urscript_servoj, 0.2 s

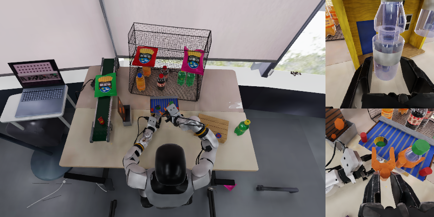R joints -71 -38 30 -3 97 70 -39, 371 -9 180, 61 44 -66, 60 -80 2, 14. L joints -42 24 -48 39 -46 -15 6, 439 53 45, 92 -37 -14, -37 -93 0, 40. Camera -146 44 1126, 51 -2 -86, -1 -100 2
servoj([-1.2333, -0.6549, 0.5210, -0.0571, 1.6964, 1.2156, -0.6805]) # right
rq_move(210) # right
servoj([-0.7307, 0.4161, -0.8410, 0.6736, -0.8109, -0.2699, 0.1129]) # left
rq_move(131) # left

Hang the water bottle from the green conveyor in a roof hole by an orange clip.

servoj([-1.2386, -0.6231, 0.5311, -0.0289, 1.6695, 1.1983, -0.6774]) # right
rq_move(255) # right
servoj([-0.7474, 0.3950, -0.8288, 0.7572, -0.8127, -0.3204, 0.0464]) # left
rq_move(255) # left
